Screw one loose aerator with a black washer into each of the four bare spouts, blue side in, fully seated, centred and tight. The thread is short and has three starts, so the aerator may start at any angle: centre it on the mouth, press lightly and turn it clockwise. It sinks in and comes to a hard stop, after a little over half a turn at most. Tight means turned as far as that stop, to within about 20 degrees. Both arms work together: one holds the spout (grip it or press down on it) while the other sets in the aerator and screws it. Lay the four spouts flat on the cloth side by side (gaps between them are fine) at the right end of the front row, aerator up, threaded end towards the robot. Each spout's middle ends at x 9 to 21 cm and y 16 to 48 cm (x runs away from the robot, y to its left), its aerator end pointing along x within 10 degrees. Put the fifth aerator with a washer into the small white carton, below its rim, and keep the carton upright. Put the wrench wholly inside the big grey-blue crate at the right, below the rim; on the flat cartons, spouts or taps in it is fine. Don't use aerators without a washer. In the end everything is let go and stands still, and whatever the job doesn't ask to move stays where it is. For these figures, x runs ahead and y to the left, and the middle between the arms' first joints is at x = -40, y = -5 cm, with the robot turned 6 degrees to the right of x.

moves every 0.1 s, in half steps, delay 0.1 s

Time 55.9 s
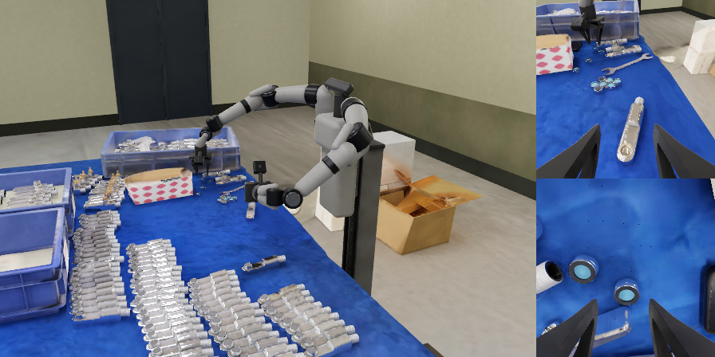C520 R423689778502600500400502499042e502600794 L486659662475517595597504524044e570604630

L492504527529494502500
Re501504510 L492500514515498501500
Re501504510 L496500507
R505504503
R506506506
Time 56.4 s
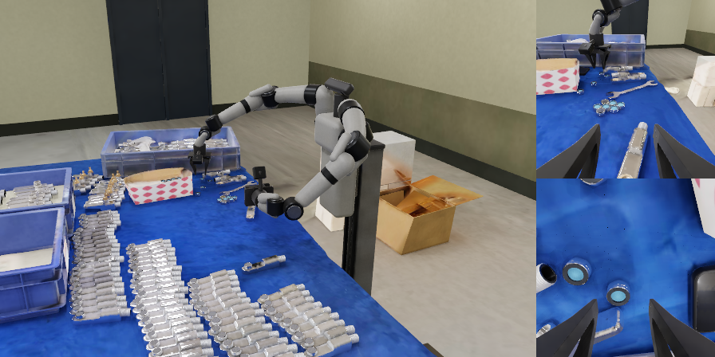C520 R421688777499600499400499498042e502600794 L485659666472501596596500528044e569610629

R503502504
hold
hold
hold
hold
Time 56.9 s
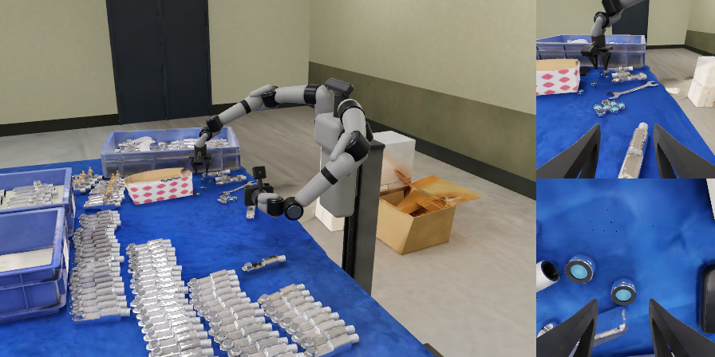C520 R422689778501600500400501498042e502600795 L484659666472500596596500528044e569610629

hold
hold
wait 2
R501508503
R502516505
R501522507
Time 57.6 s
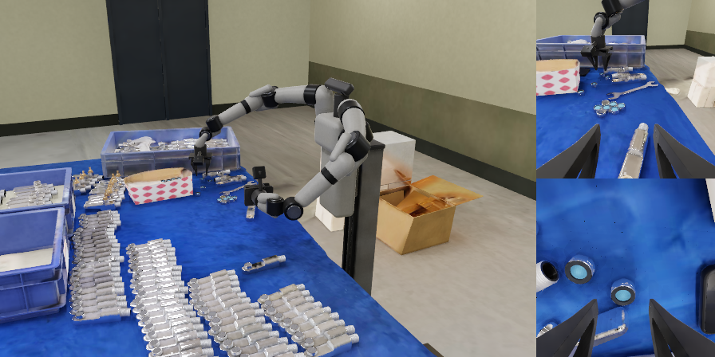C520 R422690778501600500400501498042e502601795 L484659666472500596596500528044e569610629

R499520506
R496518503
R495518502
R495516502
R495514497
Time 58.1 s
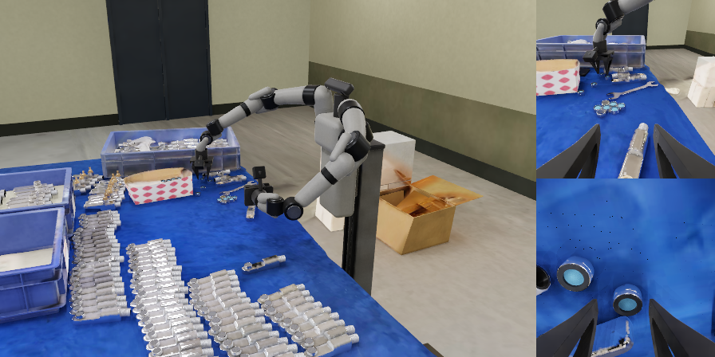C520 R423695780502600500400502499042e501603795 L484659666472500596596500528044e569610629

R494506494
R495502497
R494500499501498503493
R494500499501498503493
R496500498499500502486
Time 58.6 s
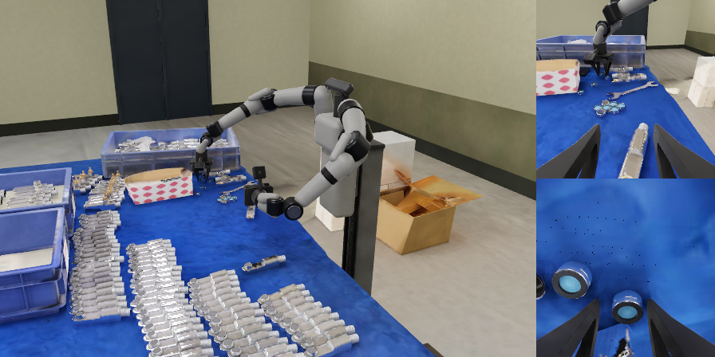C520 R423696779501600501400501498037e501604795 L484659666472500596596500528044e569610629

R496500498499500502486
R498500499499500502486
R498500499499500502487
R500500500500500500493
R500500500500500500493
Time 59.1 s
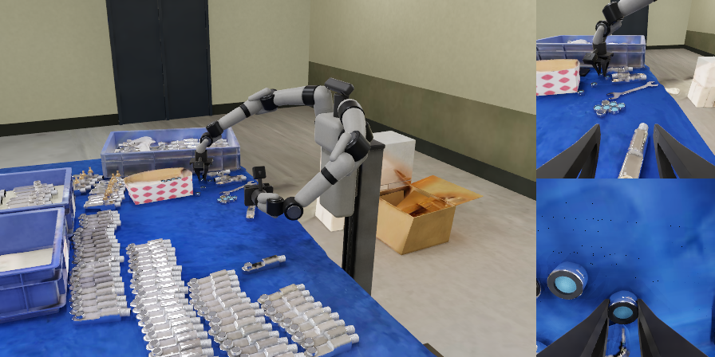C520 R422696779500600501400500498023e501604795 L484659666472500596596500528044e569610629

R501500498500500500493
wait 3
R500480500
R500458500
R506420489496496503490
R509394487493494505490
